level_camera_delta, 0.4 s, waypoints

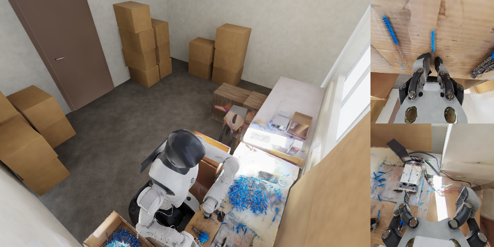R 171 1345 180, 73 57 -38, -46 0 -89, 120. L 173 1529 529, 0 100 0, -48 0 -88, 9. Camera 1540, 0 69 72, 100 0 0

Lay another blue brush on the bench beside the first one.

L499500500500500500491
